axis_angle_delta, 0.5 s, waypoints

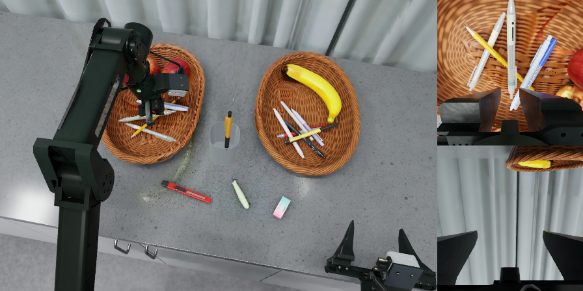R 245 -257 174, 100 -5 -6, 5 100 0, 84. L 510 211 62, 7 -21 -97, 97 26 2, 26. Camera 93 10 775, 42 5 -90, 14 -99 1

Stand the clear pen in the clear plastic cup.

left position: -0.2 -0.3 -2.6; rotation: 0.37 0.91 0.21 1.7; gripper: 2.7
